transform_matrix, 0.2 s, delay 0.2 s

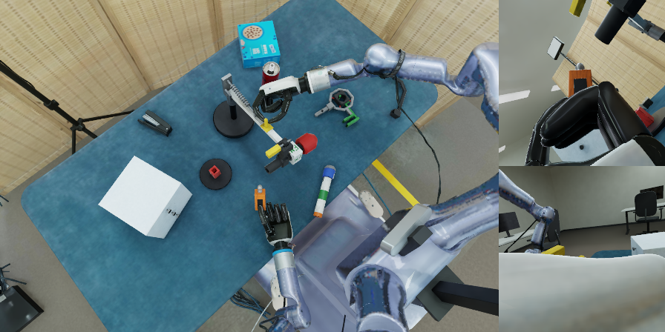R 464 11 243, -45 89 7, 87 46 -18, 8, tips -19 97 105, -41 104 134, -31 76 72, -48 78 65, -63 79 55. L 324 149 119, 83 15 53, 53 -48 -69, 29, tips 10 94 115, 31 117 139, 28 79 84, 44 75 72, 59 76 62. Camera 242 261 920, 22 -19 -96, -65 -76 0
right matrix: 0.191 0.872 -0.450 0.464 0.018 0.455 0.890 0.011 0.981 -0.179 0.071 0.243; gripper: 0.008; thumb: -0.019 0.097 0.105; index: -0.041 0.104 0.134; middle: -0.031 0.076 0.072; ring: -0.048 0.078 0.065; little: -0.063 0.079 0.055
left matrix: -0.149 0.534 0.832 0.324 -0.862 -0.482 0.155 0.149 0.484 -0.694 0.533 0.119; gripper: 0.029; thumb: 0.010 0.094 0.115; index: 0.031 0.117 0.139; middle: 0.028 0.079 0.084; ring: 0.044 0.075 0.072; little: 0.059 0.076 0.062

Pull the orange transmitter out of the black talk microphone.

right gripper: 0.000
left matrix: 0.073 0.399 0.914 0.315 -0.619 -0.701 0.355 0.139 0.782 -0.592 0.195 0.097; gripper: 0.000
